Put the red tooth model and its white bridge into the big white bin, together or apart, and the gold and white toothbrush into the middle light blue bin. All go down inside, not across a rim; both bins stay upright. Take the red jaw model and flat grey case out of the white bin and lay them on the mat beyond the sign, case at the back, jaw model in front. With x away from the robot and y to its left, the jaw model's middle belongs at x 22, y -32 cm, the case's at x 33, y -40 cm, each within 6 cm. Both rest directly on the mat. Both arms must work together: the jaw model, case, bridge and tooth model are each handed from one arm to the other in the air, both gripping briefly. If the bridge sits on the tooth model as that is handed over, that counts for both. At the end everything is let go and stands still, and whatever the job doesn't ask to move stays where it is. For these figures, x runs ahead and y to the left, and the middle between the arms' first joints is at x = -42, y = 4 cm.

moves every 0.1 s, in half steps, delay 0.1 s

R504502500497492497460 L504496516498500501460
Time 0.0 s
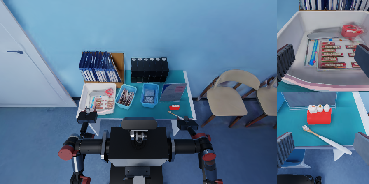C558 R604805377497563578600503501070e624783256 L404802398499536593600499501070e404792262

R510506503491484495460 L505492535496500500460
R517510506485470491470 L511486558492500501460
R523512508480458489482 L516480576487502501460
R531520513479448485494 L517478584489500500465e477530635
R533526517479440485500 L516482586490498502477
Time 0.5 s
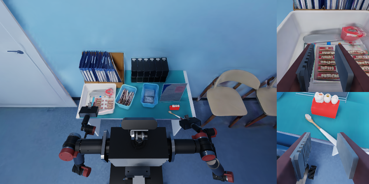C558 R608809378480575563594497534030e642780269 L407800413500545589600499501011e402797282

R532536520480438489500 L516494586489498500489
R531546524483438490500 L515502585489496500500
R528548525486446493500 L512512583489492500500
R523544525490452496500 L513518581491492499500
R516532517492466497500 L515524580491490499500
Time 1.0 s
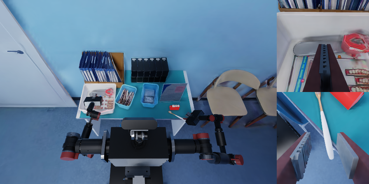C558 R615821384460586532560498580030e658774290 L412805435496555583600499505000e405798311

R512520513495480498500 L515530578491490499500
R503510507498488501500 L511526569492490501500
L509522563494490500500
L506522547496494500500
L503520529
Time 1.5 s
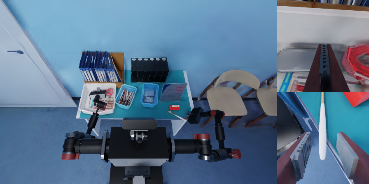C558 R617823385457587526552500585030e658775298 L415814452490562578599499513000e412794327

L499518520
L498520516
L497508510
L497496503
L496494502
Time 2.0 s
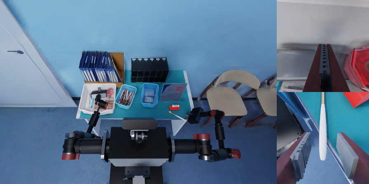C558 R616823385457586526552500586030e657775298 L415819455490562578599499513000e413793329

L498496501
L498496501
L499494503
L499494503
L496494502
L496494502
L499496503
L499496503
L498494501
L498494501
R494512502 L497512508501500502504
R489522505 L493528516
R480536510 L494540522
R474546515 L495548526
R477538512 L496536517
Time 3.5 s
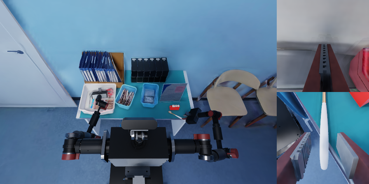C558 R612831387457586526552500585030e655778299 L415829459490562578599499513000e413793330

R484526509 L495526509500498500500
R490518506 L497520503
R493514503 L499514498
R494510502 L498510494
R496506502 L498510490
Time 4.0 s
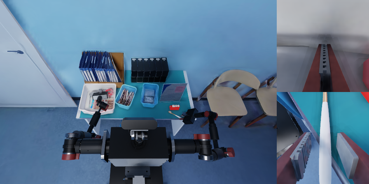C558 R610836389457586526552500585030e651781300 L414834459490562578599499514000e413793330

R498504501 L498502484501496502500
R499504503 L497498477501494502500
R499504503 L497496477500494500500
L498492479
R500500500500500500494 L499480477501502502500
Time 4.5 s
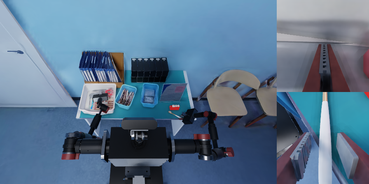C558 R609837389457586526552500585030e651781300 L414834454487561578598499518000e413795324

R500500500500500500494 L498468473501508502500
R500500500500500500488 L499478460500518500500
R500500500500500500488 L497490450500526500500
R500500500500500500490 L497504460498518501500
R500500500500500500492 L497512476500510500500
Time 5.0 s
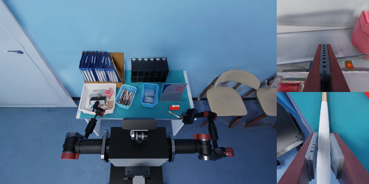C558 R609837389457586526552500585013e651781300 L413831443498562578600499503000e405797316

R500500500500500500493 L499514487
R500500500500500500495 L499514492
R500500500500500500495 L499510492
R500500500500500500504 L498508490
R499480498 L498502484
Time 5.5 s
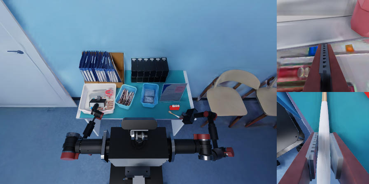C558 R609837389457586526552500585013e651780301 L414834440501561580600499499000e402798311

R499462498 L499498477
R500432500 L500480483497502503540
R501408497 L501462491494504502540
R480402504502504499500 L503450503486516503540
R459406506500506500500 L505446513477530507540
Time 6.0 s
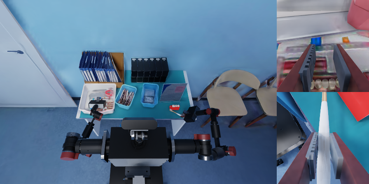C558 R608818389458587526553500585013e652779306 L415830435505567574600500494033e396795314

R415428513503510501500 L512436519471540509538
R378452519505516502500 L511428521468546513525
R365458523506518504500 L508438525478552520513
R358460523504518505500 L513452523485554521500
R354464529503518503500 L514466518490554523500
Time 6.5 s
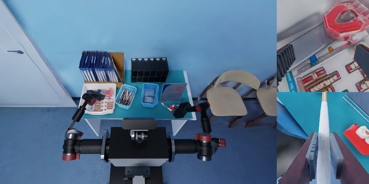C558 R577804393460585535566500575013e637784323 L419816440523584549586507449070e380779340

R358468534503520503500 L514476518496556528500
R353474538503520503500 L514480518501554528500
R353478542503520501500 L515490516500554526500
R357484545503520501500 L514490518502556527500
R361488550503520501500 L515490516504556526500
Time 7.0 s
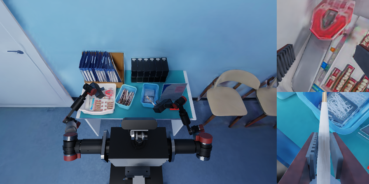C558 R539798404467584544580500560013e605784343 L424813444523591535542523412070e378764355

R360494553500520500500 L514492514503550524500
R360496555500520500500 L512494514503546523500
R358496555500520500500 L508492510502532516500
R360500553500522500500 L505492507502520510500
R379498547500518500500 L500496504502510506500
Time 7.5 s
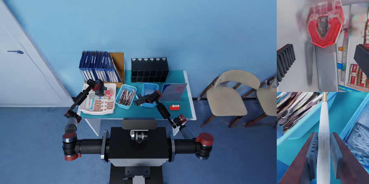C558 R502798419477584549591500541013e573772351 L427813446520594529503529404070e381757362

R392498542499514498500 L499496503
R423496527502510499500e419442492 L498496501
R448494517502506499500e443458487 L496496502
R474498506 L497496503
R494500502 L497496503
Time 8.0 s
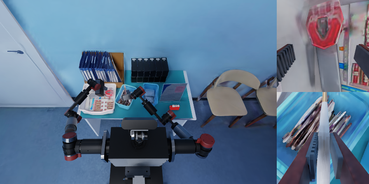C558 R484798427483584551594499533013e553759351 L427812446520594529502530405070e382756362

L496496502
L498498501
hold
L496496502
L496496502
L496496502
L496496502
L498496501
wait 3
R499516503 L498516505500496500500
R495534504 L499532507500494500500
R493552505 L502550510500492500500
R491566506 L501564513500488500500
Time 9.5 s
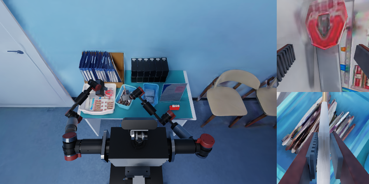C558 R483804428482584551594500533013e553759350 L427818448518593531506530405070e384758362

R493556503 L506554510500490500500
R496540502 L513540510
R498532501 L519530510
R500530500e491508484 L522524511
R500516500500500500515e492506486 L521518509
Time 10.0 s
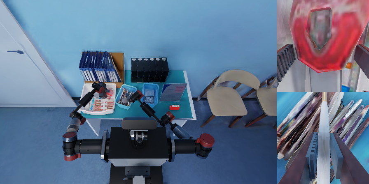C558 R482816429483584552595499533013e552761348 L430830451517594531511530405070e390762362

R499504498500500500515 L522510506
R500500500500500500509 L512504504
hold
L500500500500500500494
L500500500500500500494
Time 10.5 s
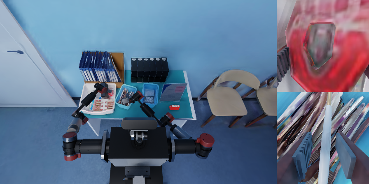C558 R482817429483584552595499532027e551762347 L434831452517593532511530405067e393762363

L500500500500500500488
L500500500500500500488
L500500500500500500488
L500500500500500500504
hold
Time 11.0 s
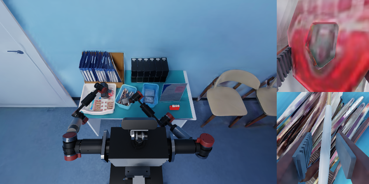C558 R482817429483584552595499532027e551762347 L433831452517593532511530405065e393762363

R501482493
R506464487
R514438477498500505500
R524416469495500509500
R541422464485502532536
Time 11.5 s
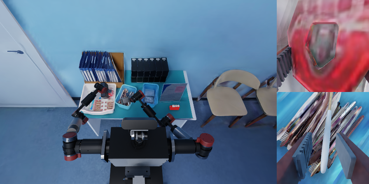C558 R485803423480584550594503533027e555767345 L433831452517593532511530405065e393762363

R555430460475504555536
R565450463471506561526e553566466
R564464467470506564514e544558459
R563466468468506565500 L498482496
R564464467468504565500 L496464495
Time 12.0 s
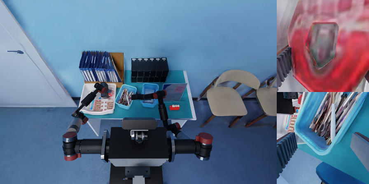C558 R500789413435570530576562521063e566780338 L433830451516594531510529405065e392761363

R562464466469504567500 L494448491
R561462469471506566500 L495438487
R548468474473504556500 L496428480
R537474479476502548500 L499418472
R503486492486502529500 L502416467
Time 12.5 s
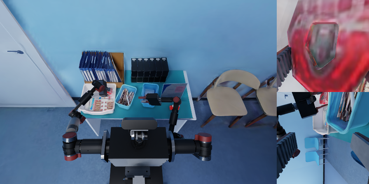C558 R514779406406530519530595498063e571787330 L433812446516594531510530405065e387758363

R471498503495502509500 L504418466
R477500503 L503438475
R496498500 L502456484
L501478491
L499496498
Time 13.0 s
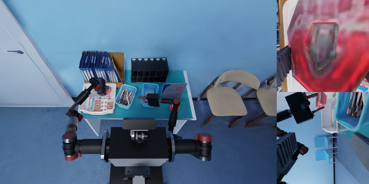C558 R510779406405526519526597495063e569787328 L433798440516594531510530405065e384755364

hold
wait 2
L508484493
L517468482
L534448467
L550432454
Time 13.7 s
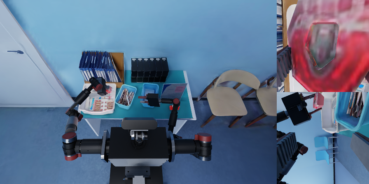C558 R510779406405526519526597495063e569787328 L437791436516594531511529405065e386754365

L580448448503510497500
L606468446506516493500
L614486445508516493500
L619496447508518493500
L622502448507518491500
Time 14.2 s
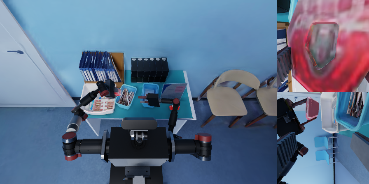C558 R510779406405526519526597495063e569787328 L464783422525591533501534406065e397756367

L620500449507518491500
L610500451505518491500
L601500457506516493500
R486504503 L572500469505510496500e558526487
R473508507 L546500479503508497500e547526483
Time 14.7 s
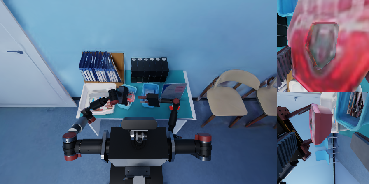C558 R510779406405526520525597495063e569787327 L492783410536587534490540409065e410761367

R458510508 L524500490
R450512510 L506500498
R458510508
R468508506 Le517514489
R484504502500500500494 Le517514489
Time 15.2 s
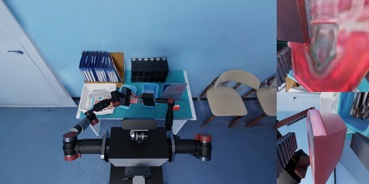C558 R499782409405526520525597494063e565785327 L494783409537586534489541409065e416764365

R496500500500500500494
R500500500500500500488
R500500500500500500488
R500500500501500502488
R500500500501498502488
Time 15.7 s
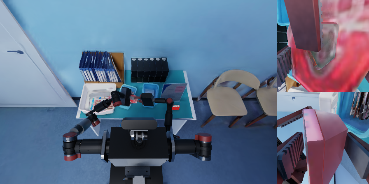C558 R498783409406527520526596494045e565785327 L494783409537586533489540409065e417765363

R500500500500498500488
R500498500502500499494
R499498498502500499494
R500500500502500499494
R500500500500500500504
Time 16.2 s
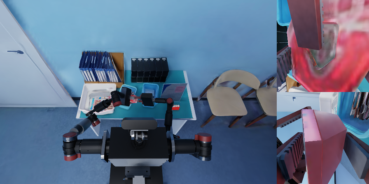C558 R499783409406526520526596494045e565785327 L494783409538586534489540409065e417765364

hold
hold
L500500500500500500514
L500500500500500500506
hold
hold
